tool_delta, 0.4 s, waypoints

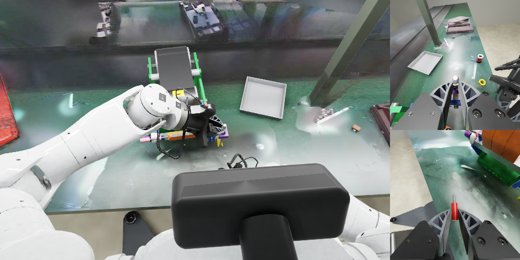R 57 818 269, -59 77 26, 40 0 91, 12. L 80 696 408, 74 65 16, 14 9 -99, 16. Camera 872, 0 87 50, 100 0 0

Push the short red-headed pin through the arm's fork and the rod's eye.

R433640463502508460488 L500500500500500500484
